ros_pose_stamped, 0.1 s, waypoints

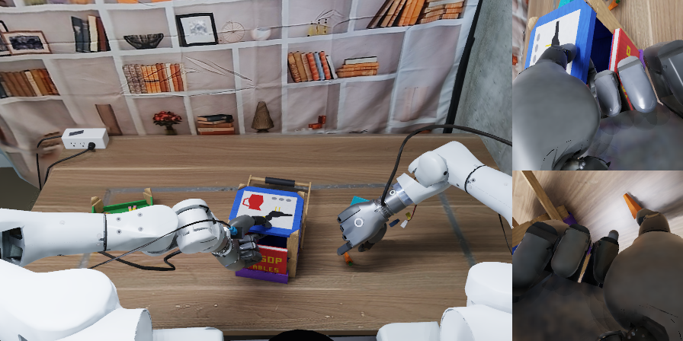R 480 -212 58, 34 2 -94, 7 -100 0, 32, tips -61 -143 232, -59 -185 231, -28 -136 138, -7 -141 132, 7 -152 120. L 468 5 171, 40 -91 -13, -15 8 -99, 7, tips -58 159 216, -60 176 217, -32 148 126, -15 158 120, 5 162 111. Camera -182 47 963, 73 -2 -68, -4 -100 -1
right_pose: {position: {x: 0.4802, y: -0.2122, z: 0.0581}, orientation: {x: -0.984, y: -0.037, z: -0.172, w: 0.006}}
right_gripper: {position: 0.0324}
right_thumb: {thumb_x: -0.0611, thumb_y: -0.1427, thumb_z: 0.2316}
right_index: {index_x: -0.0592, index_y: -0.1847, index_z: 0.2309}
right_middle: {middle_x: -0.0281, middle_y: -0.1362, middle_z: 0.1377}
right_ring: {ring_x: -0.0068, ring_y: -0.1408, ring_z: 0.1325}
right_little: {little_x: 0.0068, little_y: -0.1522, little_z: 0.1204}
left_pose: {position: {x: 0.4679, y: 0.0046, z: 0.1709}, orientation: {x: -0.193, y: 0.728, z: -0.650, w: 0.100}}
left_gripper: {position: 0.0068}
left_thumb: {thumb_x: -0.0578, thumb_y: 0.1589, thumb_z: 0.2159}
left_index: {index_x: -0.0597, index_y: 0.1760, index_z: 0.2171}
left_middle: {middle_x: -0.0316, middle_y: 0.1480, middle_z: 0.1256}
left_ring: {ring_x: -0.0154, ring_y: 0.1576, ring_z: 0.1203}
left_little: {little_x: 0.0046, little_y: 0.1619, little_z: 0.1112}

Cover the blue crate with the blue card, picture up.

right_pose: {position: {x: 0.4792, y: -0.2121, z: 0.0578}, orientation: {x: -0.984, y: -0.036, z: -0.172, w: 0.006}}
right_gripper: {position: 0.0337}
right_thumb: {thumb_x: -0.0612, thumb_y: -0.1429, thumb_z: 0.2316}
right_index: {index_x: -0.0588, index_y: -0.1838, index_z: 0.2307}
right_middle: {middle_x: -0.0282, middle_y: -0.1362, middle_z: 0.1376}
left_pose: {position: {x: 0.4689, y: 0.0044, z: 0.1715}, orientation: {x: -0.191, y: 0.728, z: -0.651, w: 0.101}}
left_gripper: {position: 0.0187}
left_thumb: {thumb_x: -0.0583, thumb_y: 0.1580, thumb_z: 0.2163}
left_index: {index_x: -0.0593, index_y: 0.1752, index_z: 0.2168}
left_middle: {middle_x: -0.0316, middle_y: 0.1480, middle_z: 0.1255}
left_ring: {ring_x: -0.0155, ring_y: 0.1577, ring_z: 0.1202}
